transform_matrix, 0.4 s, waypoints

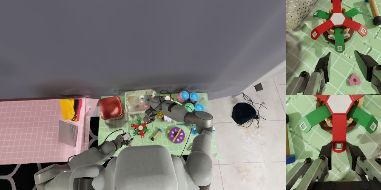R 374 -34 57, -20 24 -95, 76 65 0, 26. L 258 100 101, 35 -42 -84, -76 -64 0, 41. Camera 69 -4 1486, 36 0 -93, -4 -100 -1
right matrix: -0.614 0.762 -0.204 0.374 0.723 0.647 0.241 -0.034 0.316 0.001 -0.949 0.057; gripper: 0.026
left matrix: 0.540 -0.764 0.353 0.258 -0.641 -0.645 -0.416 0.100 0.546 -0.001 -0.838 0.101; gripper: 0.041

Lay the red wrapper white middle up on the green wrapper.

right matrix: -0.614 0.762 -0.206 0.373 0.723 0.647 0.241 -0.034 0.317 -0.001 -0.948 0.051; gripper: 0.000
left matrix: 0.544 -0.762 0.352 0.258 -0.640 -0.648 -0.414 0.102 0.543 0.000 -0.840 0.102; gripper: 0.042
